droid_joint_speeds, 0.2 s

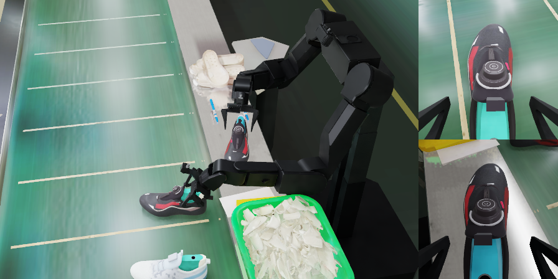R joints -18 27 27 -105 -46 37 66, 367 -67 88, 23 67 -70, 95 -32 0, 99. L joints 32 -12 -6 69 16 -12 -55, 620 228 58, 69 -16 -70, -24 -97 -1, 99. Camera 785 1572 1449, -14 -75 -64, -98 18 0

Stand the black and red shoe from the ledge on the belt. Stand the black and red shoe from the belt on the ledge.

[0.00, -0.01, -0.01, 0.00, 0.00, 0.01, 0.00, 0.01, 0.00, 0.00, 0.00, 0.00, 0.00, 0.00, 0.00, 0.01]
